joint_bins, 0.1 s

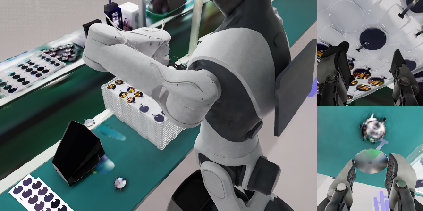R joints -22 -20 0 -125 -14 36 69, 262 -253 90, 0 1 -100, 38 -93 -1, 42. L joints -24 -77 23 -103 18 -45 -53, 318 3 207, 0 -2 -100, -70 71 -1, 53. Camera -237 624 937, 47 -52 -71, -74 -67 0

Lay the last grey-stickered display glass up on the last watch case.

128 127 128 128 128 129 128 63 125 126 131 128 127 129 131 116
